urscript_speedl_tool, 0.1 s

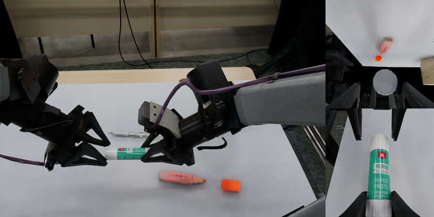R -31 456 332, -82 57 -4, -3 1 100, 24. L -122 447 327, 70 72 0, -3 3 100, 43. Camera 578, 0 70 71, 100 0 0

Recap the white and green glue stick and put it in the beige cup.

speedl(in_tool([-0.011, -0.001, 0.002, -0.03, -0.05, 0.06]), a=5) # right
rq_move(255) # right
speedl(in_tool([-0.004, 0.003, 0.026, -0.04, 0.03, -0.01]), a=5) # left
rq_move(131) # left
